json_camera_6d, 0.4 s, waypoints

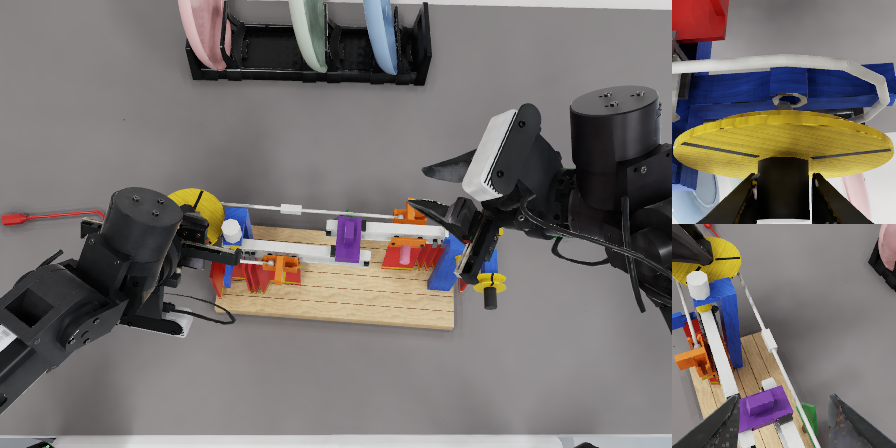R 90 -34 593, -75 -12 65, 44 -82 35, 36. L -176 -10 718, 12 -36 93, -98 -20 5, 20. Camera 853, 4 -42 -91
{"right": {"position": [0.090, -0.034, 0.593], "rotation": [-0.493, -0.554, -0.671, 0.444, -0.823, 0.353], "gripper": 0.036}, "left": {"position": [-0.176, -0.010, 0.718], "rotation": [-0.171, 0.912, 0.374, -0.978, -0.202, 0.046], "gripper": 0.020}}

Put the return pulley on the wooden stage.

{"right": {"position": [0.090, -0.034, 0.592], "rotation": [-0.492, -0.554, -0.672, 0.443, -0.824, 0.354], "gripper": 0.036}, "left": {"position": [-0.177, -0.007, 0.726], "rotation": [-0.164, 0.911, 0.379, -0.981, -0.191, 0.035], "gripper": 0.000}}
